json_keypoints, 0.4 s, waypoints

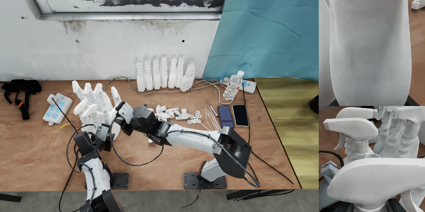R 223 169 230, 44 84 -32, 89 -46 1, 30. L 218 244 60, 79 -23 -58, -28 -96 -1, 37. Camera -153 -7 899, 55 -1 -84, -1 -100 1
{"right": {"points": [170.3, 68.2, 268.1, 200.5, 180.5, 229.6, 244.6, 157.8, 230.0]}, "left": {"points": [123.8, 271.2, 128.5, 210.0, 216.5, 59.4, 226.0, 270.7, 59.7]}}

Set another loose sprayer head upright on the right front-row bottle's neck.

{"right": {"points": [200.1, 133.3, 307.3, 252.5, 232.2, 262.8, 269.3, 221.4, 263.1]}, "left": {"points": [123.1, 271.8, 128.3, 213.5, 235.0, 57.7, 219.1, 254.3, 57.6]}}
